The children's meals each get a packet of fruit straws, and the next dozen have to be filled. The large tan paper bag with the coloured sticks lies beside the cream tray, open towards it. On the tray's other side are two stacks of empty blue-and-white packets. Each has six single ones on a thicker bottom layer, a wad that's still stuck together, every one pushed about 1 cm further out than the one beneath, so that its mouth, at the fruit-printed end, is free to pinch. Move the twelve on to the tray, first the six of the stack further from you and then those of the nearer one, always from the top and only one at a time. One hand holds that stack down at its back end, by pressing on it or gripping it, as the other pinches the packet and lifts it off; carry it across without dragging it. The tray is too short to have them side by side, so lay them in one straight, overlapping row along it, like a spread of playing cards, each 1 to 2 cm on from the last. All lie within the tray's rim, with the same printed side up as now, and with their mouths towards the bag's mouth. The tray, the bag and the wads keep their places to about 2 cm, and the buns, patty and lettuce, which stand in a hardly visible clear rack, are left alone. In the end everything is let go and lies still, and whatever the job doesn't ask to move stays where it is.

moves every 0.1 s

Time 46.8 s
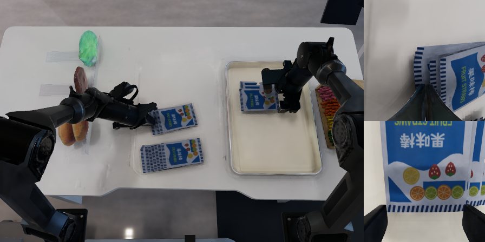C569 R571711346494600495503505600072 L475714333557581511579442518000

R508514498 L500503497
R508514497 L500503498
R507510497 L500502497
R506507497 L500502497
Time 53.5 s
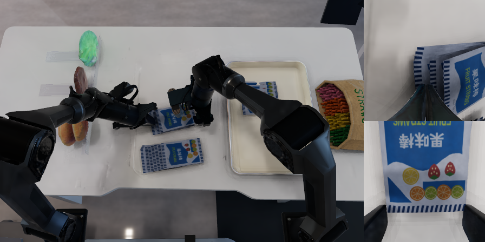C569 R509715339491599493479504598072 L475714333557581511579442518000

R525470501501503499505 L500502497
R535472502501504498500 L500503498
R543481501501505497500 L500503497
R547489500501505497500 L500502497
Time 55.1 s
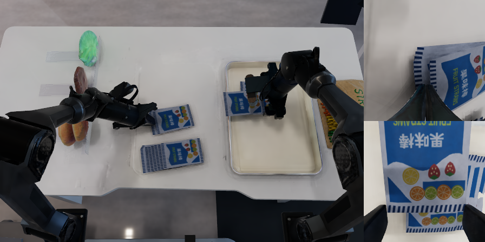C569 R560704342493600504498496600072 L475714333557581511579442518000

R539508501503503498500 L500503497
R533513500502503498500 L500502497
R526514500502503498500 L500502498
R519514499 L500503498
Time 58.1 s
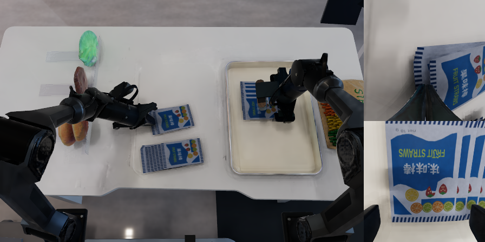C569 R565710342495600506499494600086 L475714333557581511579442518000

R455485496497496501500 L500503498
R454489496497495501500 L500502497
R453493496497495501500 L500502497
R453496495497496501500 L500503498
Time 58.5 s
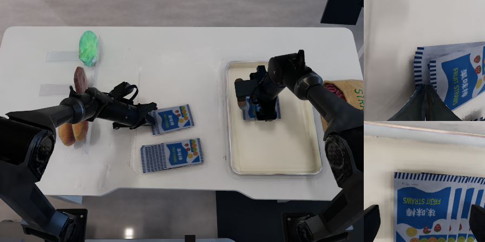C569 R551707342494600503493496600086 L475714333557581511579442518000

R453497494496496501500 L500503497
R453497494496496501500 L500502497
R453497494496496501500 L500502498
R453497494496496501500 L500503497
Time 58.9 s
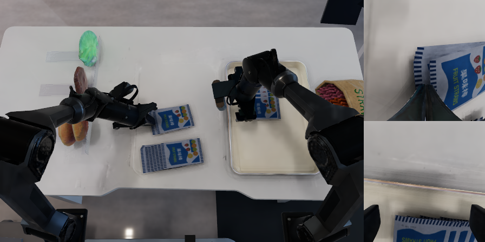C569 R537708341494600500488499599086 L475714333557581511579442518000

R452497494496496502500 L500502497
R451497493496496502500 L500502497
R453500493496497502500 L500502498
R456503492496497502500 L500503497
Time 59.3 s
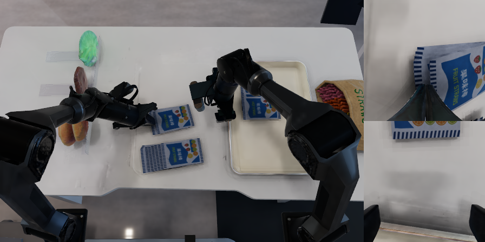C569 R522709341493600497483502598086 L475714333557581511579442518000

R461507493497497502500 L500503497
R467509493497497502500 L500502498
R472508494497498501500 L500502497
R477507495 L500502497
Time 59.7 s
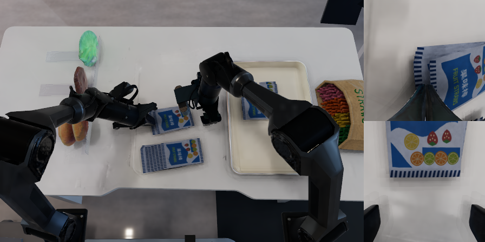C569 R513713340493600494479504598086 L475714333557581511579442518000

R481506495 L500503497
R485504495 L500503497
R487503496 L500502498
R487503498 L500502498
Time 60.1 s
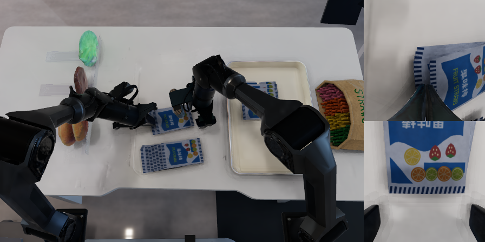C569 R511716339494600492479506598086 L475714333557581511579442518000

R487503498 L500502498
R487503498 L500502497
R487502499 L500503497
R488500500 L500503498
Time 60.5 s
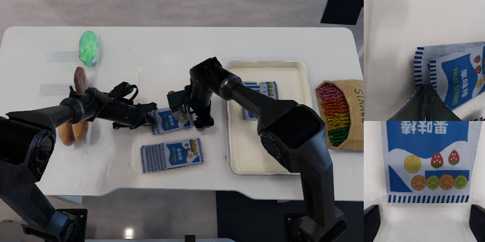C569 R510718338494600492479507598086 L475714333557581511579442518000

R490498500 L500502498
R491498499 L500502497
R492498499 L500502497
R492498499 L500503498
R492498499 L500503497
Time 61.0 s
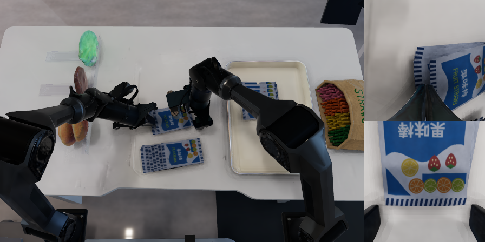C569 R509718339494600492479506598086 L475714333557581511579442518000

R493498499 L500502497
R495499499 L500502497
R497498500 L500502497
R499499500 L500502498
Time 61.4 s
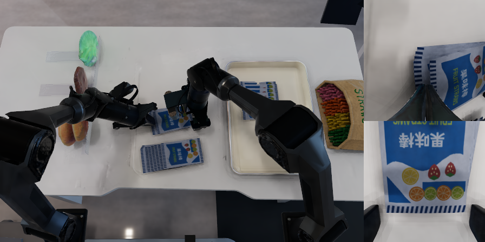C569 R507718338493599492479506598086 L475714333557581511579442518000

L500502498
L500503497
L500502498
R500499500500499501495 L500502498500501500505
R500499501500498500495 L500502497
R500499500500499500490 L500503497
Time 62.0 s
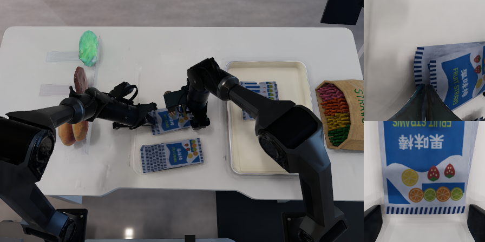C569 R507718338492599492479506598080 L475714333557581511579442518000

R501499501500499500490 L500502498
R501500500500499500490 L500502498
R501500500500499500490 L500502498
R502496500500499500490 L500502498
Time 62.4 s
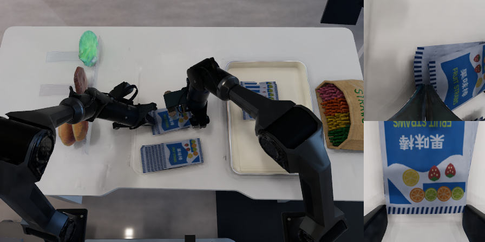C569 R507718338492599492478506597072 L475714333557581511579442518000

R504492500500500500495 L500502498
R509481500500501500495 L500502498
R515471500501502500495 L500503498
R526468500501504499505 L500503498
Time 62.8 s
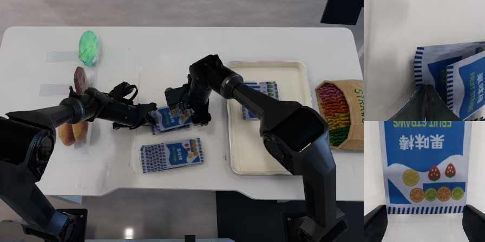C569 R508712339490599494479503598072 L475714333557581511579442518000

R536471500501505498500 L500502498
R544481499501505497500 L500502498
R549489498501504497500 L500502498
R551495498502504497500 L501500498
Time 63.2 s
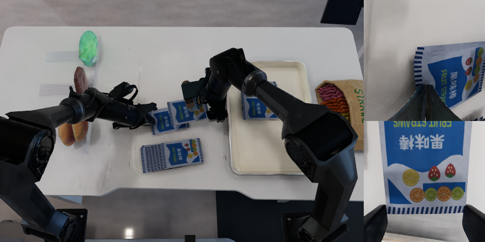C569 R520705338491599496484503599072 L475714333557581511579442518000

R550498500502504497500 L503498498
R549500502503504497500 L504495499
R548501503504504498500 L504492499
R548501503504504498500 L505488499
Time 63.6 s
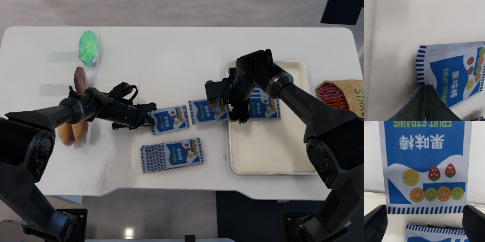C569 R535704338492600498490501599072 L474714332556582510580443519000

R548500502504504498500 L505484500
R548500502503504498500 L506480500
R549501501503504498500 L508475500
R549501501503504498500 L509466496503502497500
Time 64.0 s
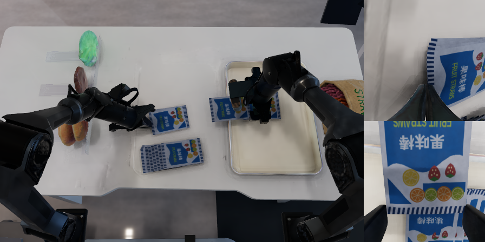C569 R548704338493600501494498600072 L472714331553584508582447521000

R548501501503504498500 L509461490503503496500
R546502501503503498500 L508464482503503496500
R544503500503503498500 L507470476503503496500
R540510500503503498500 L505476471503504496500
